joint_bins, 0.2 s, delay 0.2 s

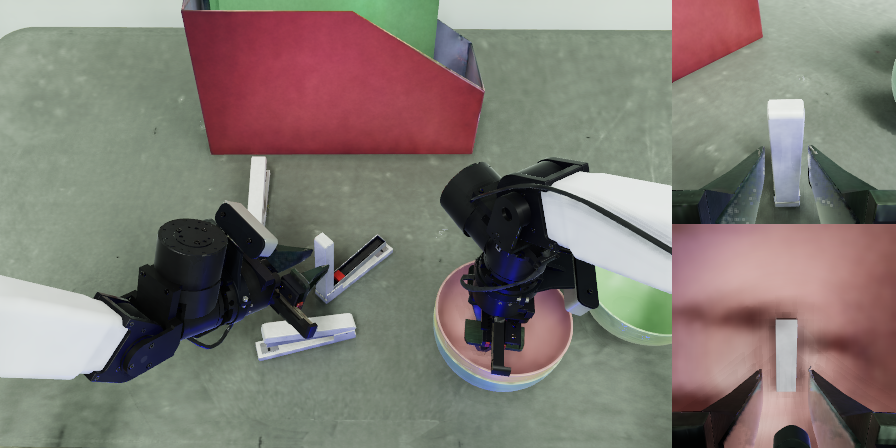R joints 30 92 59 -55 0 128, 244 -166 42, 0 0 -100, -99 15 0, 26. L joints -38 89 28 36 9 6, 307 31 88, 61 -68 -42, -74 -67 0, 27. Camera -111 -6 691, 62 1 -78, 2 -100 0

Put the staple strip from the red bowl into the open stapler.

129 128 128 128 129 129 0 128 128 128 128 128 128 74
